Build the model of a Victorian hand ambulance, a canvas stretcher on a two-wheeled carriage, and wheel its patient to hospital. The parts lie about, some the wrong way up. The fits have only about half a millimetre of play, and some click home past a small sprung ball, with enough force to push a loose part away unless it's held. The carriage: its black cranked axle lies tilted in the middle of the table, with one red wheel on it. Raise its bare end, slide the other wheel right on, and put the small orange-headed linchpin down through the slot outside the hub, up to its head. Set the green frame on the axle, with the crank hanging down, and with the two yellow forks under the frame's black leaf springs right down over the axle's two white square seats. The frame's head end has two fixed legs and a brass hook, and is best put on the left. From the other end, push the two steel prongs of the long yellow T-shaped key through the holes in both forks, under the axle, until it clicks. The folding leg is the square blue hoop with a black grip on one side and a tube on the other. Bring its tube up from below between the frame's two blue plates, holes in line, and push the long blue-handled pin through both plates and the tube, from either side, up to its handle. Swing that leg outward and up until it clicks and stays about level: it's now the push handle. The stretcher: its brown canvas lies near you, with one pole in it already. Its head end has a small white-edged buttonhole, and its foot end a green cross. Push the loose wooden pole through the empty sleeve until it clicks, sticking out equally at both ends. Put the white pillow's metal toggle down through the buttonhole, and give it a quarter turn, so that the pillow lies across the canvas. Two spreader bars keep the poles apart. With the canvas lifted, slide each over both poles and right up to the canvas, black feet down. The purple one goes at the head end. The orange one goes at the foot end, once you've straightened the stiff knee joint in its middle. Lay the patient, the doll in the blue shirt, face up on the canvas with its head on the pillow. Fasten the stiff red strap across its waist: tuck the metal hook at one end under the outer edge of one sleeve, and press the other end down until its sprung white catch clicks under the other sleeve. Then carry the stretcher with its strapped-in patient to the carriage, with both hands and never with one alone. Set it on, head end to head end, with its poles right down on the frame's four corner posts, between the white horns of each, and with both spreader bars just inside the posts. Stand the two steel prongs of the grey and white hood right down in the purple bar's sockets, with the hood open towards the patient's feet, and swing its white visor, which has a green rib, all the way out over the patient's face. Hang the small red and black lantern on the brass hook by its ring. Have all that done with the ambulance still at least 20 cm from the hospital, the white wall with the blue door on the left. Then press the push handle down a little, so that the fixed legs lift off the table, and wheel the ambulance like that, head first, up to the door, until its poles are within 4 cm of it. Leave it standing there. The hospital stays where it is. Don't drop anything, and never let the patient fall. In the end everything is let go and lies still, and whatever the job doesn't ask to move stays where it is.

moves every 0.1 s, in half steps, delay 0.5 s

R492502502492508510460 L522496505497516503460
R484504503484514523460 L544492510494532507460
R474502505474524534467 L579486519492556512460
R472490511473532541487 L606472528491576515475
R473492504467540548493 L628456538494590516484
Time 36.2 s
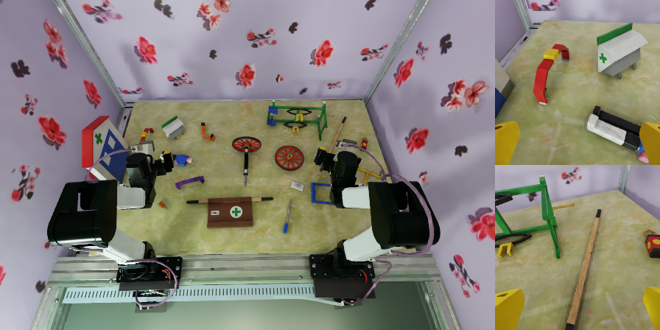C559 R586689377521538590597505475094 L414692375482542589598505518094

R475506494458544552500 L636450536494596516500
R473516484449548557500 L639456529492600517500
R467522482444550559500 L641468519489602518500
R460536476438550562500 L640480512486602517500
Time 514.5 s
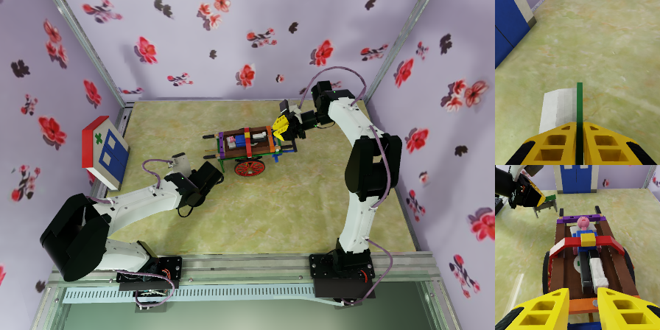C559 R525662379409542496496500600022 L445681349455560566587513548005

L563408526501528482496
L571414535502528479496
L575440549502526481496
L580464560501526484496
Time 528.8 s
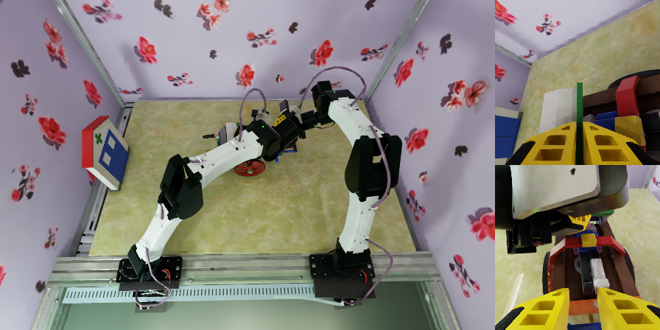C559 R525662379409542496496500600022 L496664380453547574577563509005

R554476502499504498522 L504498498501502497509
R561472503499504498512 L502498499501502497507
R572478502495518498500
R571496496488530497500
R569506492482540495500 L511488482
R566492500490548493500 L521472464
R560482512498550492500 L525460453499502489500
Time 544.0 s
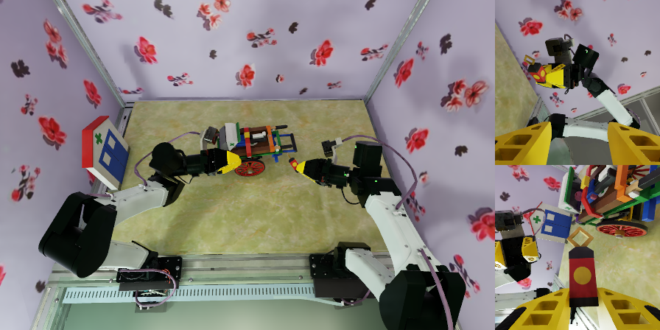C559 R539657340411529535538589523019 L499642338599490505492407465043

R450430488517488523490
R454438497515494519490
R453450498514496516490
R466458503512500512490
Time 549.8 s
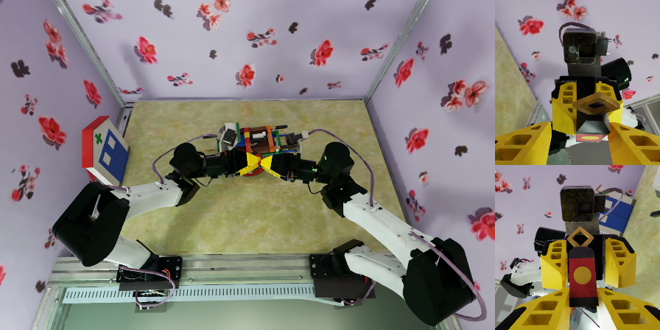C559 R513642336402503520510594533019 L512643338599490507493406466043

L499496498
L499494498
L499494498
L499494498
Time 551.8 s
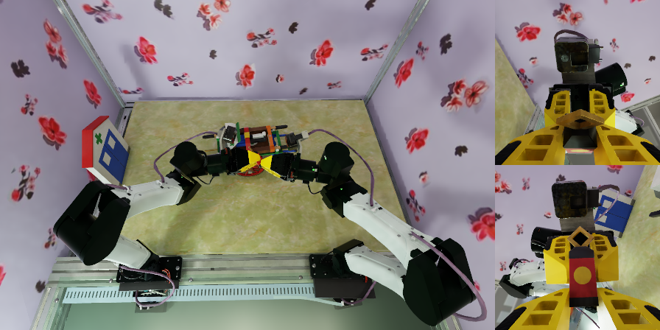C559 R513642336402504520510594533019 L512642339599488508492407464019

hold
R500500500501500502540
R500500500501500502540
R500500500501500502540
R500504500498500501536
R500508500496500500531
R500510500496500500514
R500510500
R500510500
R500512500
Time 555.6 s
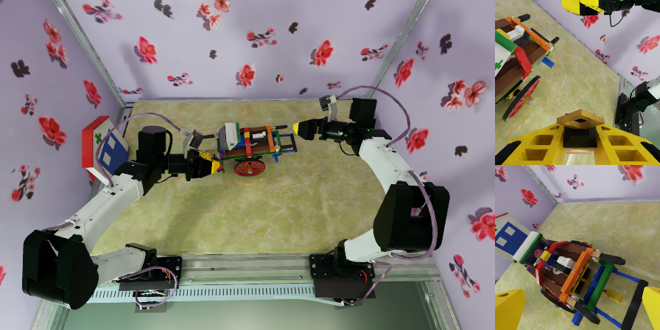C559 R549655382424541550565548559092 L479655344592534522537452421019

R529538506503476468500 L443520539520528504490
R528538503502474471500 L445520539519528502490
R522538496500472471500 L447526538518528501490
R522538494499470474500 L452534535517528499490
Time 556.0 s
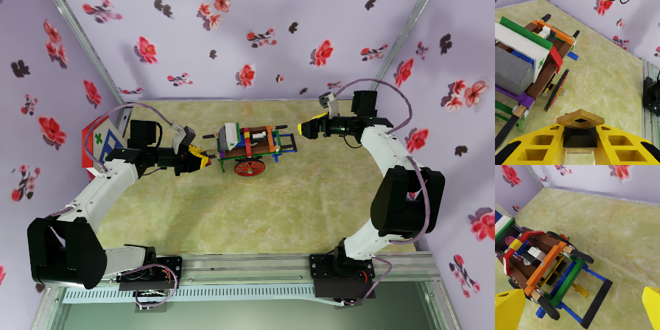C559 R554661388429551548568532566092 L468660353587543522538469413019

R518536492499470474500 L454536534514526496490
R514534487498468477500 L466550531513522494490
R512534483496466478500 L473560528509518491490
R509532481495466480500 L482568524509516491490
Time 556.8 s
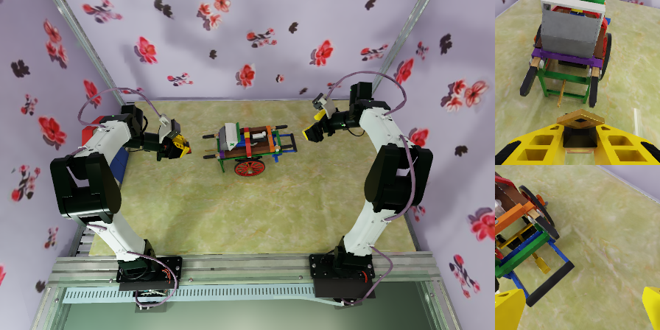C559 R559671393434566537555509583092 L453673368585550515521492403019

R497532469491458486500 L499570536512506488490
R493528466491460489500 L502558532509504487490
R488528459489456490500 L518536525505504487490
R484528455489454490500 L531518519502502486490
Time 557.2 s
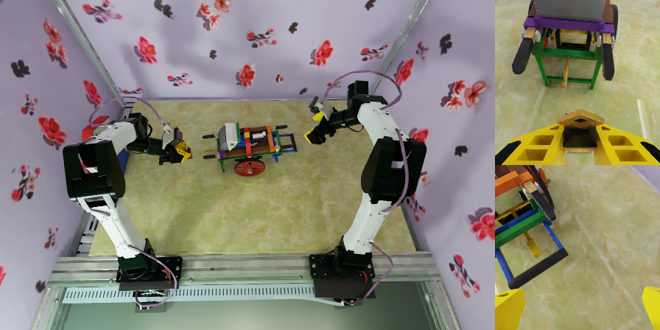C559 R561676394437572528541500591092 L452687371586550510513497401019

R484522457488460492500 L531506514500500485490
R485520454487464495500 L535504508493500485490
R490516454485470496500 L531502501489498485490
R491514458486472498500 L528502498486496484490
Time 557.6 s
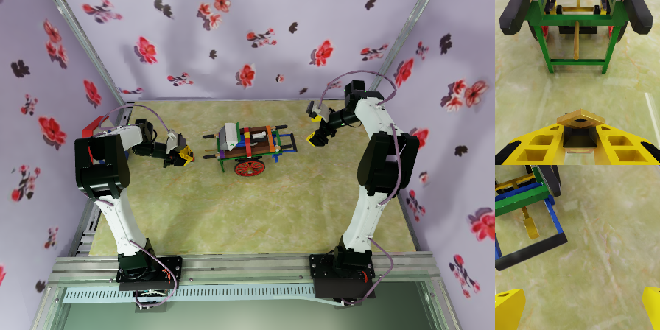C559 R561680394438576520527496596092 L451696374586550510511502401019

R490512459484474499500 L528502494486496484490
R488512459484476499500 L525498493486498484490
R488512459484476499500 L519494493489498485490
R487512458481474498500 L513492494489498485490
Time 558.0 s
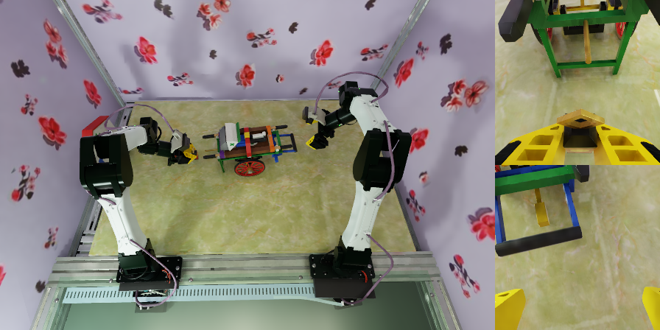C559 R560684392440579511508493599092 L455696378586550512509508401019

R491508460482480499500 L508492494489498485490
R492504459480486500500 L509492491489498485490
R494500459479492503500 L509492491489500485490
R493498461479494503500 L509492491489500485490
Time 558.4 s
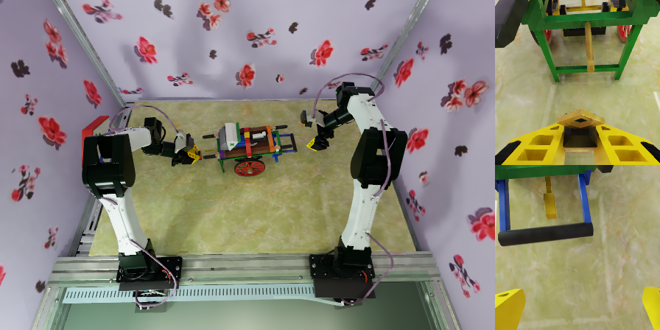C559 R559686392441581506499492600092 L458698378586549511509507401019

R494498463482494504500 L508492490490500487490
R493498466482496504500 L507496490491500489490
R493500466482496504500 L503500492491500491490
R495500469482498504500 L502504495493500494490
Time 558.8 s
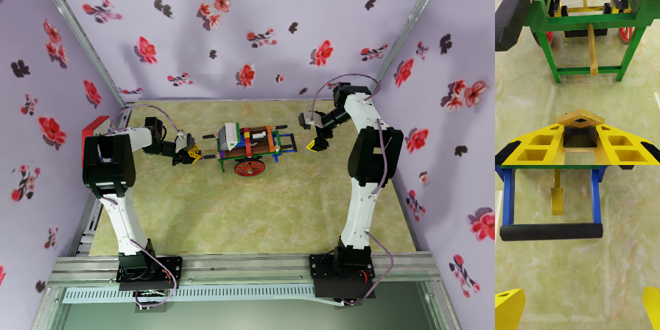C559 R559687391443582503493491599092 L458697378586549512510506401019

R495498474486498502500 L500508496495500498490
R494496478488500503500 L499510498
R495494485493500503500 L498510501
R497496493 L498506501
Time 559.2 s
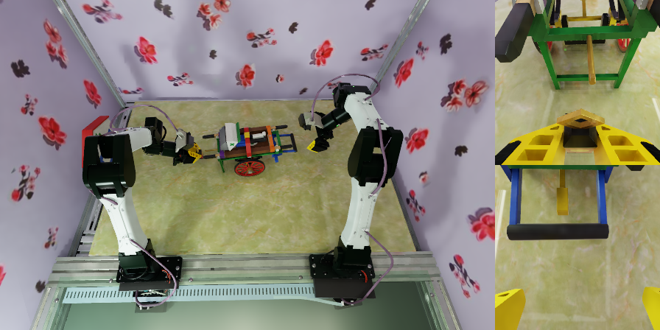C559 R558687390443582500491493599092 L459696377589545511510504401019

R497496497
R498496501
hold
hold
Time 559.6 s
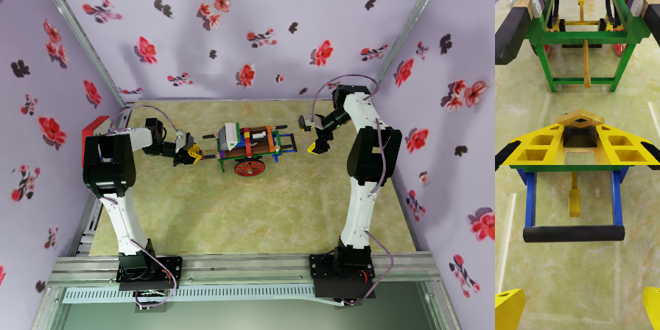C559 R558687387442582495490499599092 L459696377589544510510501401019

hold
hold
L505500502
L511500499
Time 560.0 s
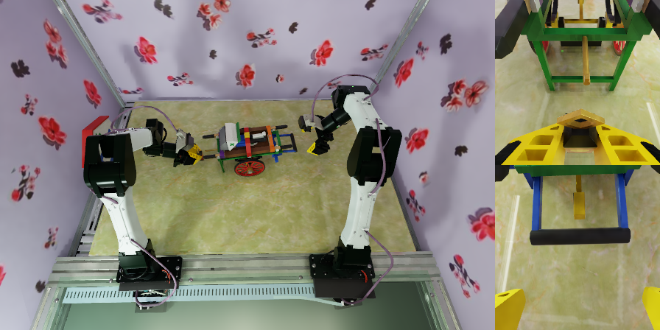C559 R558687386442581494490500599092 L459697376589544509510501401019

L509500500
L515500500
L517498499
L514498498
L513496499
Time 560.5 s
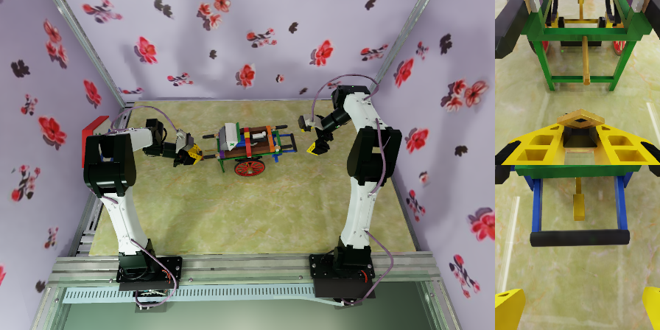C559 R558687386441581494490500599092 L459697376589544509510500401019

L509494500
L509492500
L512492501505498502490
L509490500505498502490
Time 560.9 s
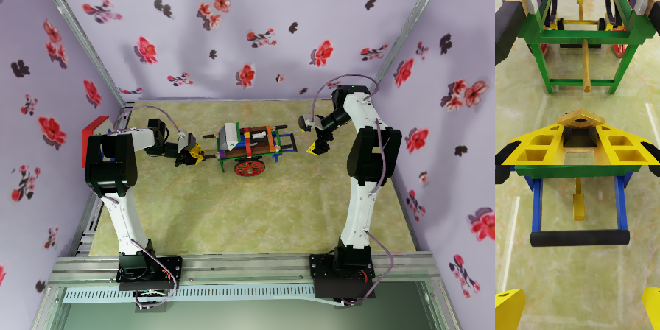C559 R558687386441581494490500599092 L462697376590544509510499400019

L505488502508500503490
L502486504508500503490
L502486504510500502490
L502486504510500502490
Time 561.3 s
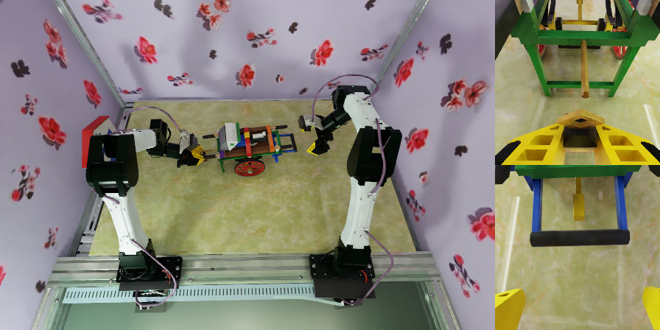C559 R558687386441581494490500599092 L463698376590544508510498401019

L502486504510500502490
L501486502508500503490
L501488502505500502490
L501492502
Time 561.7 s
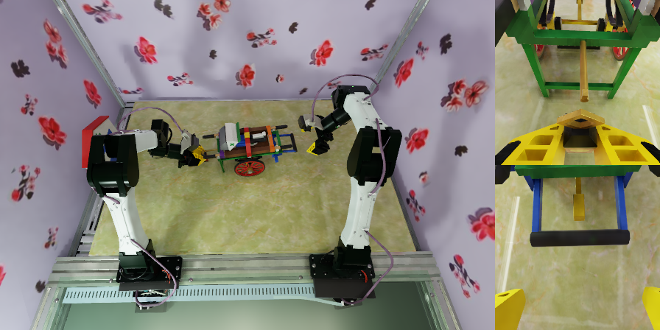C559 R558687386441581494490500599092 L463698376590544508510497401019

hold
hold
hold
hold
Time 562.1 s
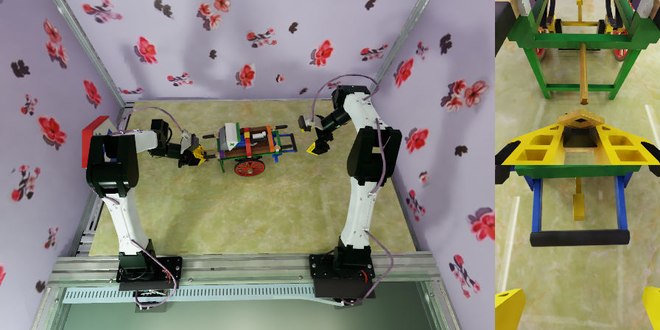C559 R558687386441581494490500599092 L464697376590544509510500401019

hold
hold
L501500497
L503498497
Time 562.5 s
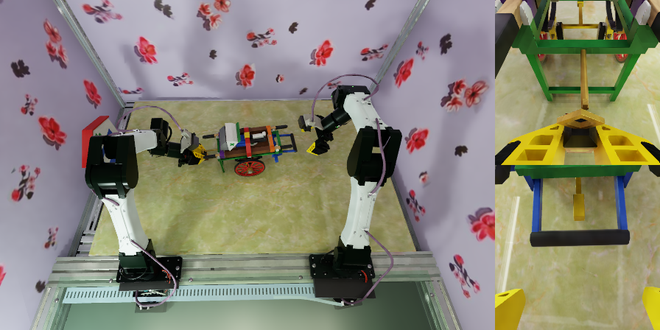C559 R558687386441581494490500599092 L464696376589544510510501401019

L505498496
L505496497
L504496500
hold
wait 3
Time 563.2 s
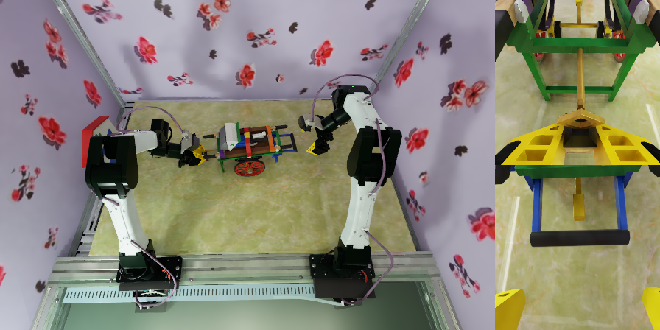C559 R558687386441581494490500599092 L464697376589544509510500401019

L504498500
L507498501
L510498502
L512500501
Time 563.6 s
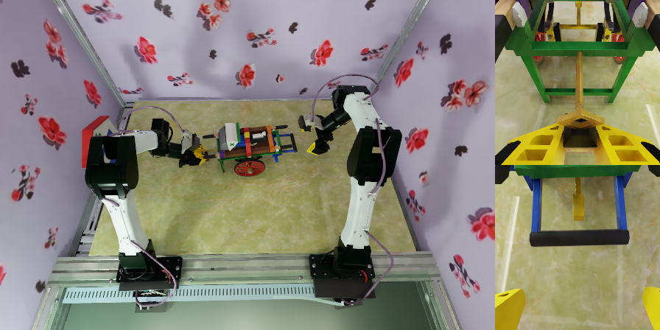C559 R558687387441581494490500599092 L465696376589544509510500401019

L511500504
L511498504
L506498504
L503498503
hold
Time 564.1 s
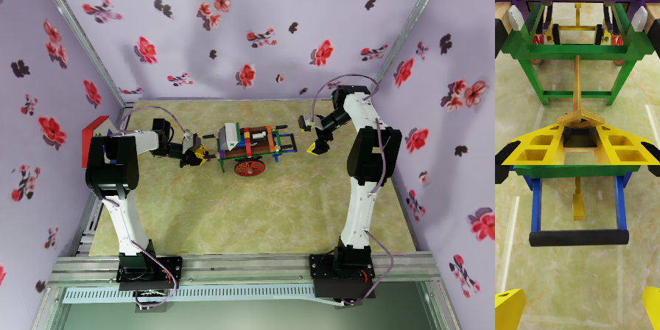C559 R558687387441581494490500599092 L466696375589544509510500401019

hold
hold
L504500505
L510500507
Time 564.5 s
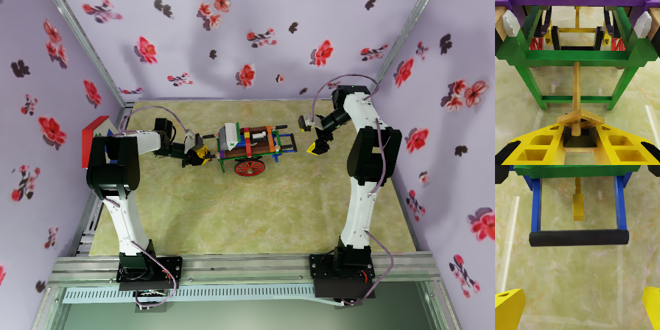C559 R558687387441581494490500599092 L467696376589544509510500401019

L511506506
L509510505
L504510505
L499510503
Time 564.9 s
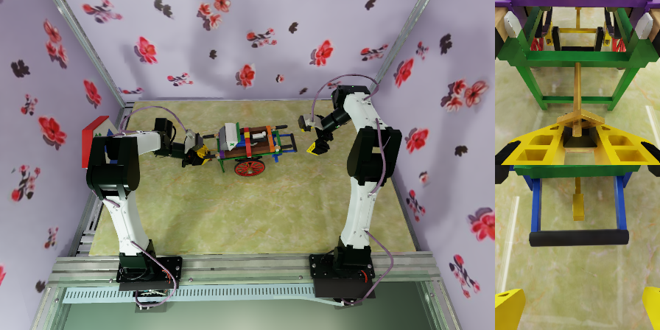C559 R558687387441581494490500599092 L467696376589544509511500401019

L499508503
L498510501
L498510501
L498510501
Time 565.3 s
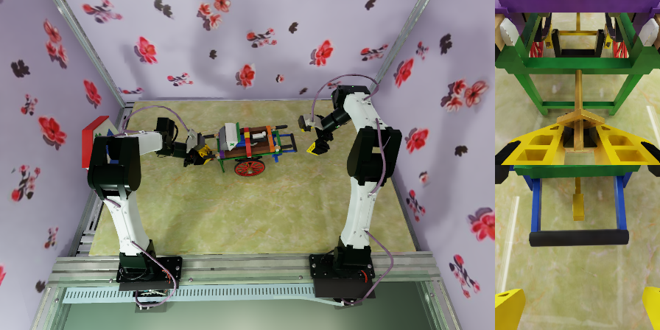C559 R558687387441581494490500599092 L469696376589544509510501401019

L498510501
L498508501
L500508500
L500508500
L500508500
L500508500
L500508500
L500508500498500501514
L500508500498500501514
L500506500500500500513
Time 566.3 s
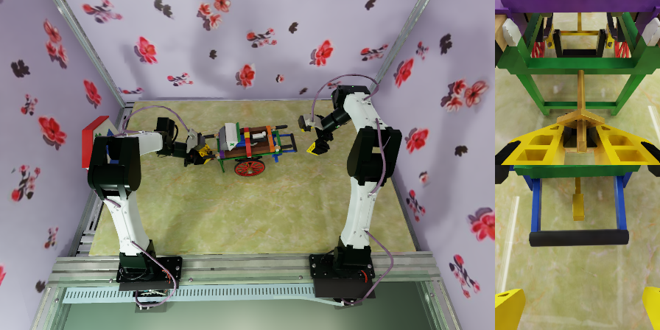C559 R558687387441581494490500599092 L469696377589544510510501401019

hold
hold
hold
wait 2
L480496496
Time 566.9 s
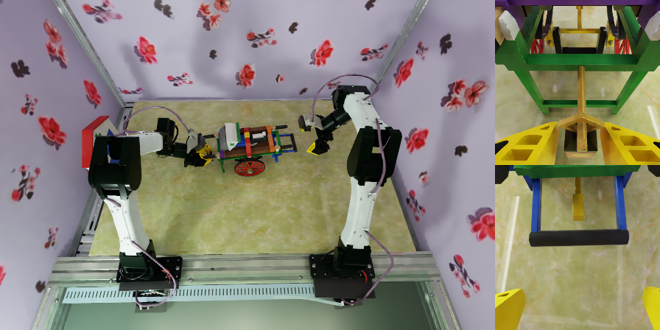C559 R558687387441581494490500599092 L469697377589544510510501401032

L460490494
L447484494
L436478494498498501500
R488502497 L439470493494494505500
R473502495 L446466483485488511500
R464502493 L453464480479482521500
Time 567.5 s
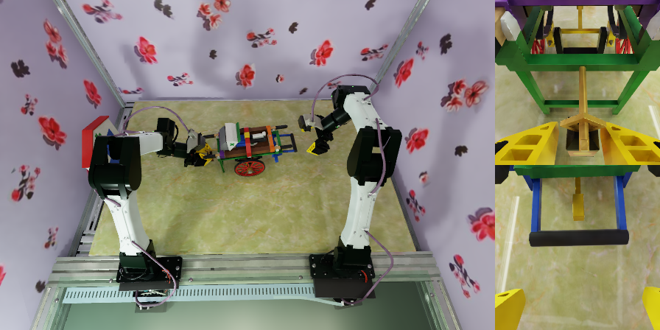C559 R558687387441581494490500599092 L468697376589544510510501401032

R455498494 L456454481477476526500
R460494499 L458444480476468529500
R468494502 L455446474472462530500
R475496503 L452456472470458529500
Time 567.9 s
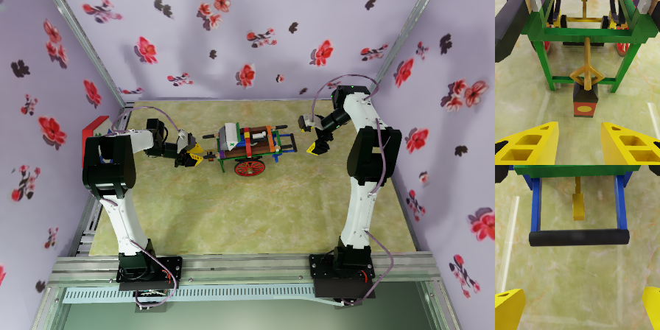C559 R556688386441581493489500599092 L458698375587548511516495401032

R475496503 L448462473470454529500
R475496503 L447466471471452527500
R472496502 L445464471473450528500
R478494501 L445462471475448527500
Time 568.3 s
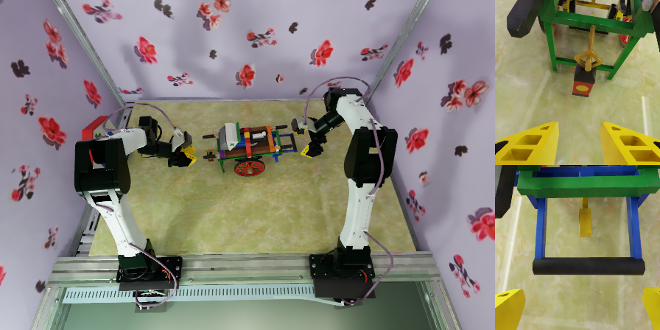C559 R551688385442581493488500599092 L453693374579559516527490404032

R486494502 L442462470477446526500
R493492503 L441462468480444524500
R495492503 L438462467482442524500
R495492503 L438462467486440522500
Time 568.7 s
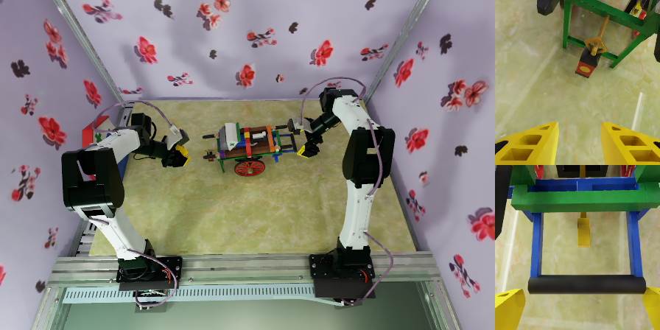C559 R547689384442581493488500599092 L446689370564573523551482416032

R495492503 L437460468488440521500
R496494502 L436462466491440519500
R496496500 L436462466493440519500
R496498500 L437462463496438520500
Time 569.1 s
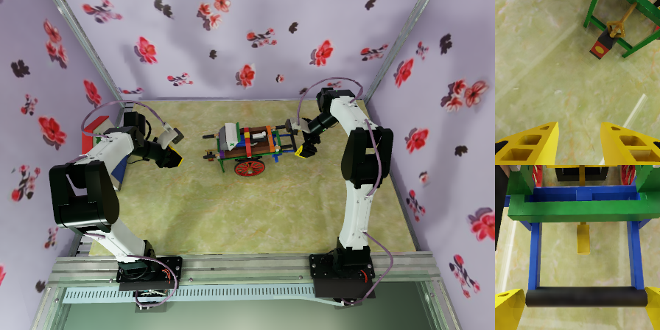C559 R547689385442581493489500599092 L440686367551581529569481431032

L438460465498438519500
L435458464499438518500
L434458462501436517500
L433460460506436517500
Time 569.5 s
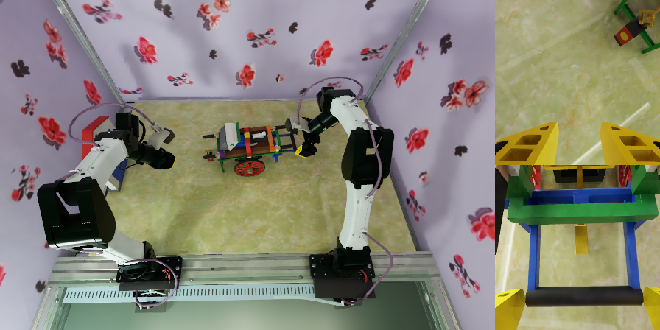C559 R546688385442581495490499600092 L432682362533588535589484456032

L434460458508436516500
L434458458509436516500
L432456458511436515500
L434458458513436514500
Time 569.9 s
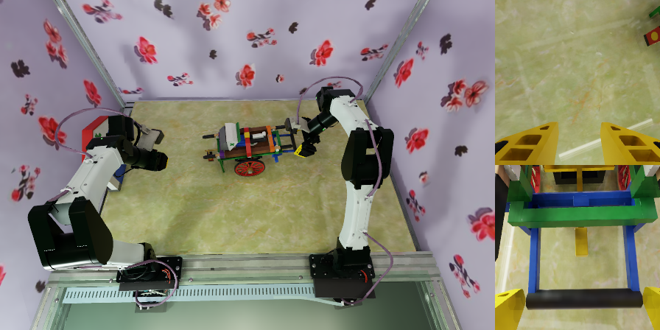C559 R546688385442581495490500600092 L426679358518590540597490479032

L436460457515438513500
L448466464512452512500
L453466469512458512500
L456468472512462512500
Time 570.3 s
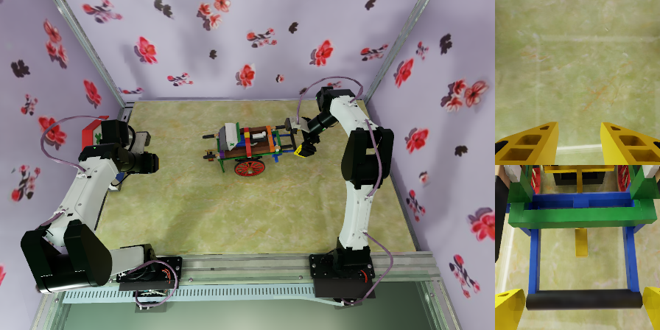C559 R546688385442581495490500600092 L419675353502589545600495506032

L459470473512464512500
L461470474512468512500
L466470478511474510500
L468472479511476510500
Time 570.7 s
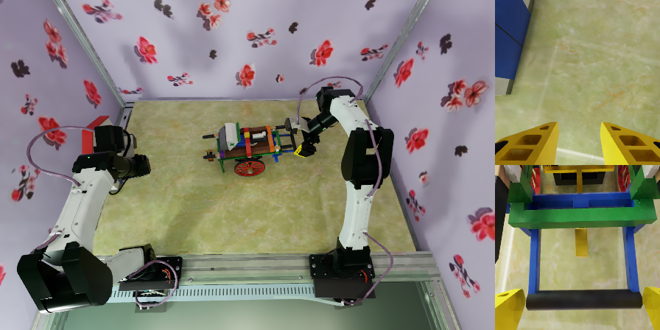C559 R546688385442581495490500600092 L414672348488588547596497529032

L468472478511476510500
L467472476511476510500
L470472478509478511500
L473474484509482509500
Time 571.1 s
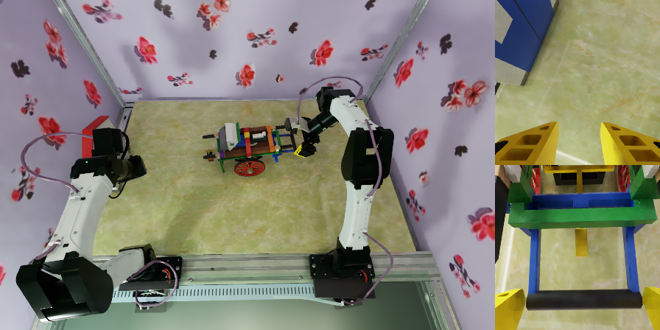C559 R546688385442581495490500600092 L411670346481586547591498541032

L478476486507486510500
L482476489507490510500
L482476489507492510500
L482476490509494509500
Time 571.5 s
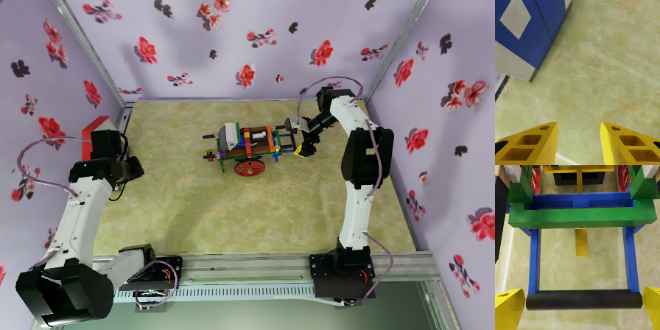C559 R546688385441581495490499600092 L409669344476585547588498548032

L486480493508494507500
L489488496504496505500
L493496499
hold
